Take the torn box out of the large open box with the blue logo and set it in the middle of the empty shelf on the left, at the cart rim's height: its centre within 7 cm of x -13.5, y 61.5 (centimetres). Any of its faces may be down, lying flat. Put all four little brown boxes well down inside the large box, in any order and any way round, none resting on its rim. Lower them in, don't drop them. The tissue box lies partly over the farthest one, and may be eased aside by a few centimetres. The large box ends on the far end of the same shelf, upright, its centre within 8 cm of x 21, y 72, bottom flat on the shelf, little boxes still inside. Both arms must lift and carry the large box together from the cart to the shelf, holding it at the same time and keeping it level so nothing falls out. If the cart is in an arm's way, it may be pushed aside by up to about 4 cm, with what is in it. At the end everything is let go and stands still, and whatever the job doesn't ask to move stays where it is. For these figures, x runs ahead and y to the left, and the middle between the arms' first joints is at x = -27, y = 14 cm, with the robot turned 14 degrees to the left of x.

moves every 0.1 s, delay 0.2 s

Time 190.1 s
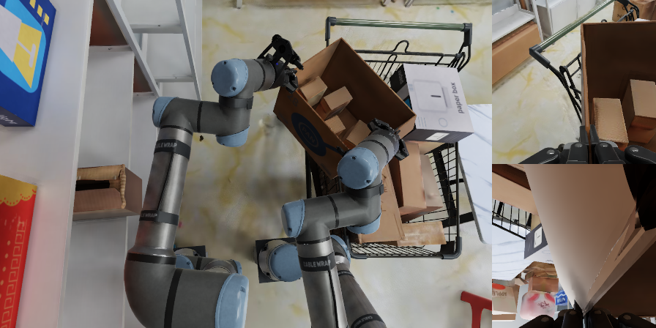C574 R613688330564557551438499578005 L542688375559564548563501422005

R485502509500493500496 L477501492500493500496
R488502508500494500496 L482501493500495500496
R488501508499494500496 L481501493500495500496
R487501509499494500496 L481501493500495500496
R486501510499494500496 L479501493500494500496
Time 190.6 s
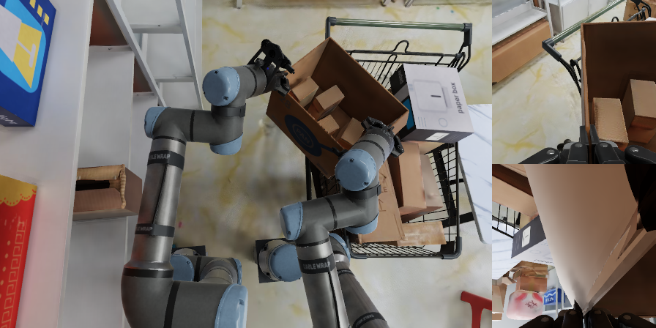C574 R609688333560557556433499574005 L535688373556564552568501426005

R484501511500494500496 L478501493500494500496
R484501511500493500496 L477501493500493500496
R483501512500493500496 L477501493499493500496
R483502512500493500496 L477501493499493500496
R483502512500493500496 L476501492499493500496
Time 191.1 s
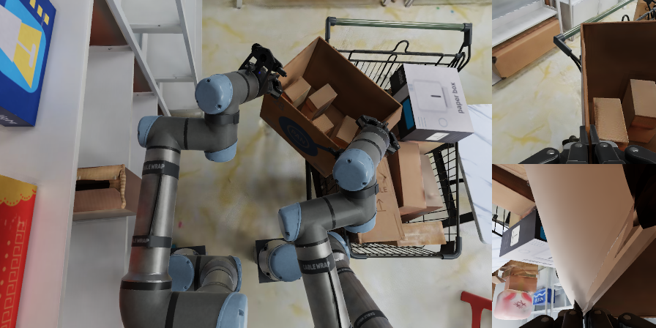C574 R605688335557557559428500570005 L529688371553564556572501431005

R486502509500494500496 L481501494499495500496
R486502510500494500496 L481501493500495499496
R485502510499494500496 L481501493500495499496
R484502511499493500496 L480501493500494499496
R483502512499493500496 L478501493500494500496
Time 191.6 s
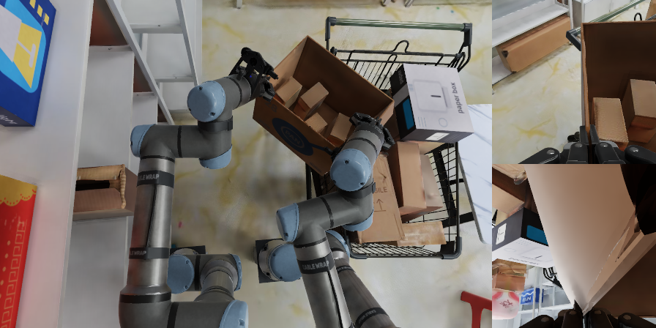C574 R601688338553557563424499565005 L522688369549564559577501436005

R482502513499493500496 L477501493500493500496
R481501513500493500496 L477501492500493500496
R481501513500493500496 L477501492500493500496
R481501513500493500496 L477501492500493500496
R485502511500494500496 L481501494499494500496
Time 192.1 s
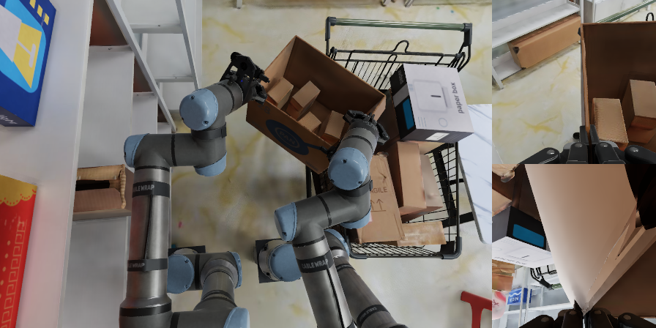C574 R596688341549557566420500560005 L516688366545564562581501441005

R484502511499494500496 L481501493499494500496
R484502512499493500496 L481501493499494500496
R482502513499493500496 L479501492499494500496
R481502513500492500496 L478501492500493500496
R480501514500492500496 L477501492500493500496
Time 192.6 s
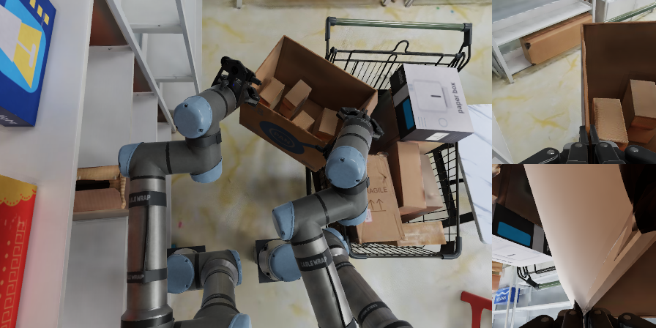C574 R591688345544557569416500554005 L509688364540564565584501447005

R479501514500492500496 L477501491500493500496
R479502514500492500496 L477502492500493500496
R479502514499492500496 L477502491500493500496
R483502511499494500496 L482502493500494500496
R483502512499494500496 L482502493499494500496
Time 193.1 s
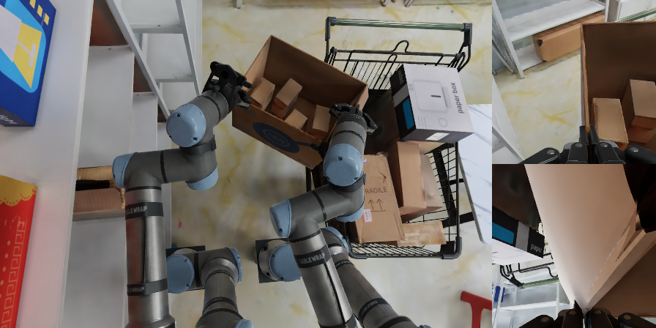C574 R586687348539557572412499547005 L503688362536564568588501453005

R482501512500494500496 L482501493499494499496
R480501513500493500496 L480501492499493499496
R479501514500493500496 L479501492500493499496
R478501514500492500496 L478502491500493500496
R477501514500492500496 L478502491500493500496
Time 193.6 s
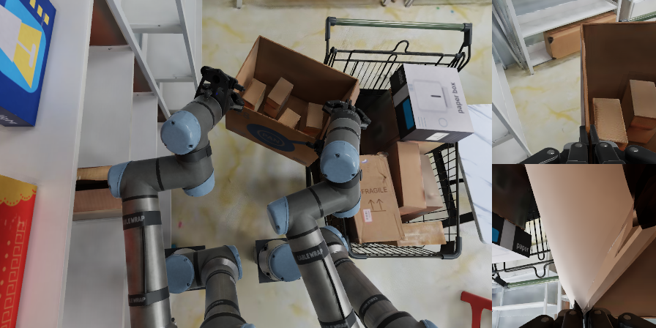C574 R581688352534557575409500542005 L497688360531564570591501459005

R477501515500492500496 L478502491500493500496
R477501515500492500496 L478502491500493500496
R481501512500494500496 L482502493499494500496
R482501512500494500496 L483502493499494500496
R481501512500494500496 L483502493499494500496
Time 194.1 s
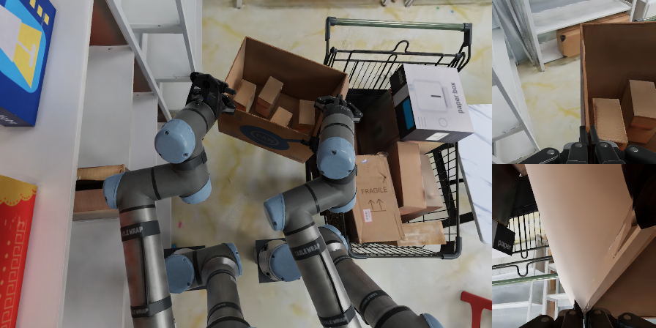C574 R574688356528557577406499534005 L490688357526564572594501466005

R480501512500493500496 L482502493499493500496
R478501513499493500496 L481502492500493500496
R478501514499492500496 L481502492500493500496
R477501514499492500496 L481502492500493500496
R477501514500492500496 L481501492500493499496
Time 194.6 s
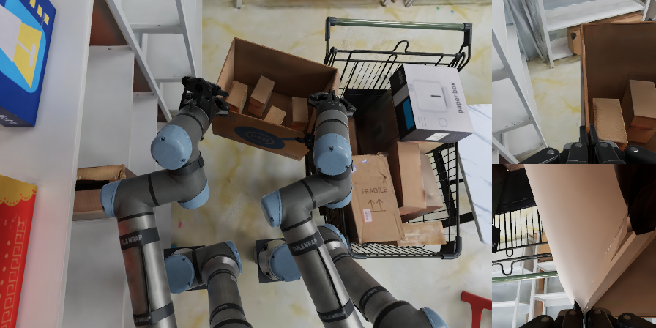C574 R569688359523557579404500528005 L485688355520564574596501472005

R477501514500492500496 L480501492500493499496
R481501511500494500496 L484501494499494499496
R481501511500494500496 L485502494499494500496
R481501511500494500496 L485502494499494500496
R479501512500494500496 L484502493500494500496
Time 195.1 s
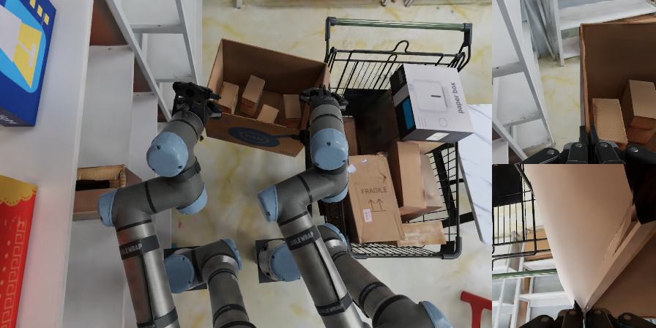C574 R562688363517557580402499521005 L479688352515564575598501479005

R478501513500493500496 L483502493500494500496
R477501513500493500496 L483502492500494500496
R477501513500493500496 L483502492500493500496
R477501513500493500496 L483502492499493500496
R477501513500493500496 L482502492499493500496
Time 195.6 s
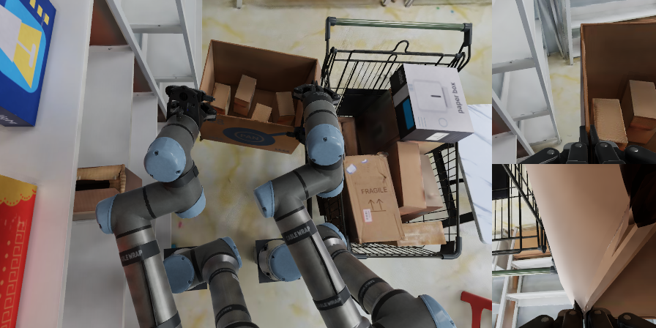C574 R557688366512557581401500515005 L474688350510564576599501486005

R481501511500494500496 L486502494499495499496
R481501511500494500496 L486502494500495499496
R480501511500494500496 L486502494500495499496
R479501512500493500496 L486502494500494500496
R478501512500493500496 L485502494500494500496
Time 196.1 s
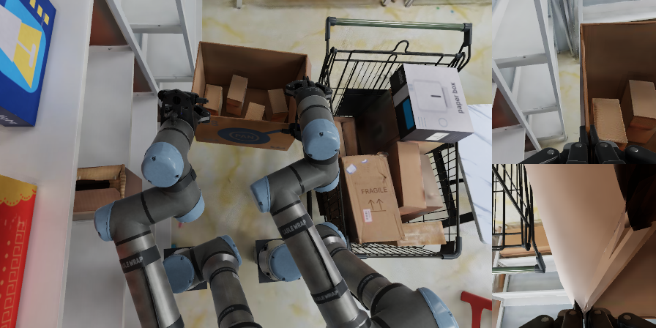C574 R551688370507557582400499508005 L469688348505564577600501492005

R477501512500493500496 L484502493500493500496
R477501512500493500496 L484502493500493500496
R476501512500493500496 L484502493500493500496
R476501513500493500496 L484502493499493500496
R481501510499494500496 L487502495499495500496
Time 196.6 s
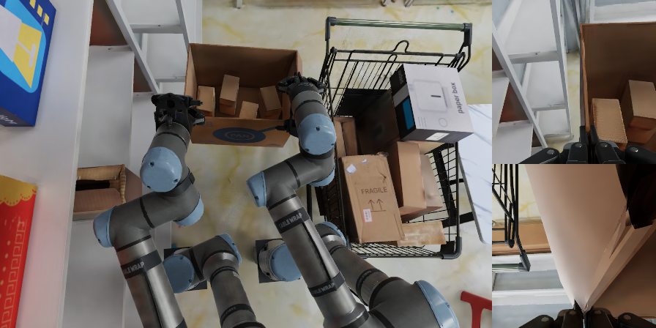C574 R544688373501557582400499502005 L465688346500564577600501499005

R481501510499494500496 L488502495499495500496
R481501510500494500496 L488502495499495499496
R479501511500494500496 L487502495500494500496
R478501512500494500496 L486502494500494499496
R477501512500493500496 L486502494500494500496
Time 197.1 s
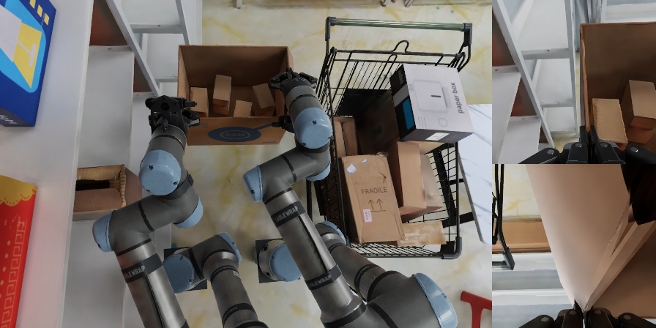C574 R539688376496558582400499495005 L460688344495564577600501505005

R476501512500493500496 L485502494500494500496
R476501512500493500496 L485502494500494500496
R476501512500493500496 L485502494500493500496
R481501509500495500496 L488502495500495500496
R481501509500495500496 L489502495500495500496
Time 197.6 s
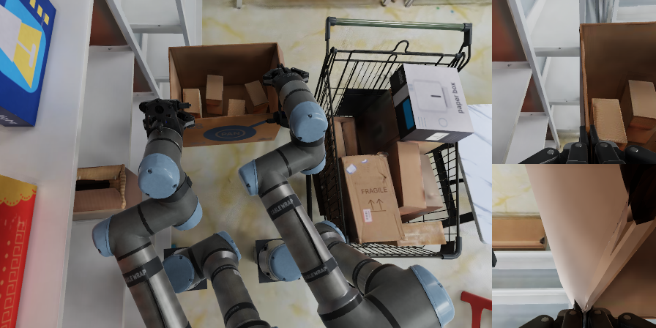C574 R532688379490557581401499489005 L456688343491564576599501511005

R480502509500495500496 L489502495500495500496
R479502510500494500496 L488502495499494500496
R477502511500494500496 L487502495499494500496
R477502511500493500496 L487502495499494500496
R476501511500493500496 L487502495500494499496
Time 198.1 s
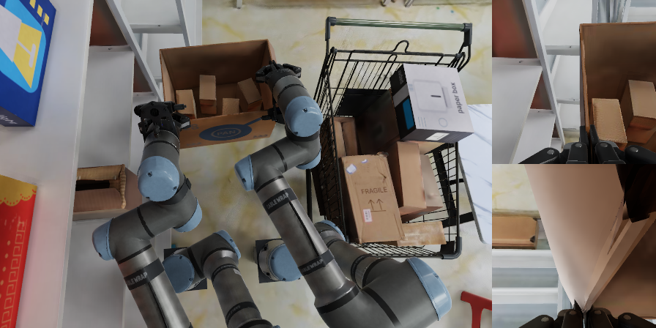C574 R526689382486557581401499483005 L453688341486564576599501517005

R476501511500493500496 L487502494500494499496
R476501511500493500496 L487502494500493499496
R480501509500495500496 L489502495500495500496
R480501509500495500496 L490502496500495500496
R480502509500495500496 L489502496500495500496
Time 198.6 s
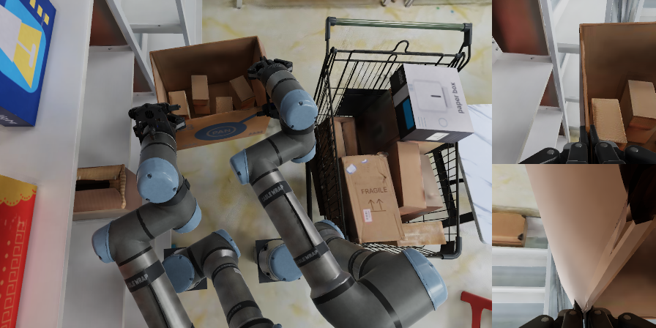C574 R519689385480557580403499477005 L449688339481564575597501524005

R479502510500494500496 L489502496500494500496
R477502510500494500496 L488502496500494500496
R477502510500493500496 L488502496499494500496
R476502510500493500496 L488502495499494500496
R476502510500493500496 L488502495499494500496
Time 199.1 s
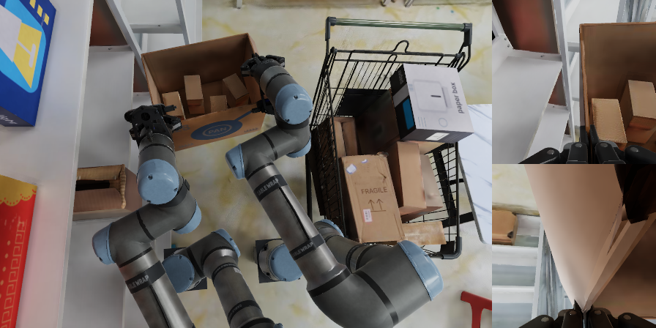C574 R513689387476557578404499471005 L446689338477564573596501529005

R476501510500494500496 L488502495500494500496
R480501509500495500496 L490502496500495500496
R481501508500495500496 L491502497500495500496
R482501508500495500496 L491502497500495500496
R483501507500496500496 L492502497500496500496
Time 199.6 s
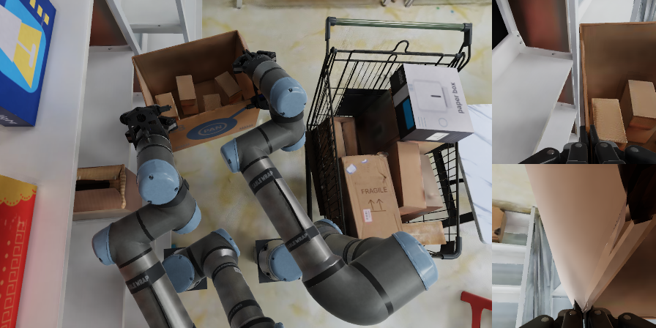C574 R507689390471557577406499465005 L442689337473564572594501535005

R484501507500496500496 L492502497500496500496
R485502507500496500496 L493502498500496499496
R486502506500496500496 L493502498500496499496
R487502506500496500496 L494502498499497499496
R488502505500497499496 L494502498499497500496
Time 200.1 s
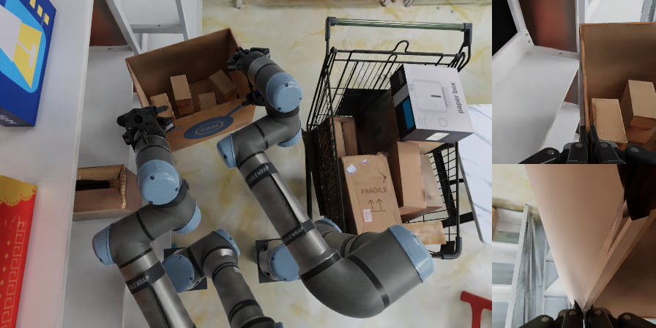C574 R502689392468557575408499461005 L440689336469564571592501539005

R489501505 L495502498
R490501504500498500496 L495501499499498500496
R491501504 L496501499
R492502504500498500496 L496501499500498500496
R492502504 L496501499
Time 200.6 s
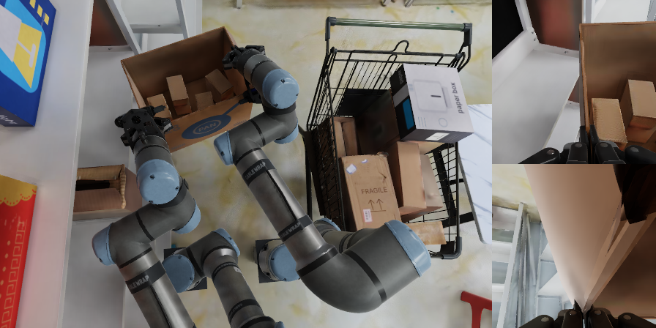C574 R499689393466557574409499459005 L438689335467564569591501542005

R493501503 L496501499
R494501503500498500496 L497501500500498500496
R494501503 L497501500
R495501503 L498501500
R495502503 L498502500
